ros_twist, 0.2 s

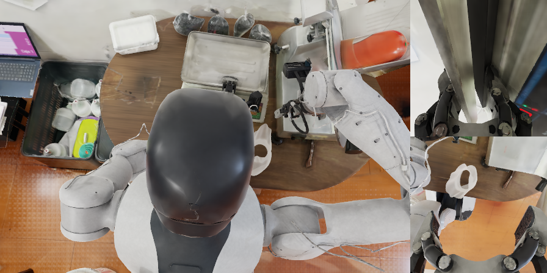R 328 -269 355, 17 4 -99, 21 -98 0, 120. L 533 -80 120, 94 -6 -33, -33 1 -94, 25. Camera -33 -24 1198, 30 2 -95, 9 -100 1

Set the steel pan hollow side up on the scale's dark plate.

right_twist: {linear: {x: 0.000, y: 0.000, z: 0.000}, angular: {x: 0.00, y: 0.00, z: 0.00}}
right_gripper: {position: 0.120}
left_twist: {linear: {x: -0.001, y: -0.023, z: -0.008}, angular: {x: 0.00, y: 0.00, z: 0.00}}
left_gripper: {position: 0.000}
